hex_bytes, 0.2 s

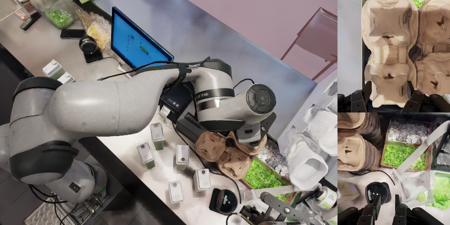R 286 801 -19, 21 93 31, 83 0 -55, 28. L 223 791 291, 6 98 21, -58 20 -79, 64. Camera 1106, 0 92 38, 100 0 0

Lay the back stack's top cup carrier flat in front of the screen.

800800800800800800B107FB7FB80E80080080055E
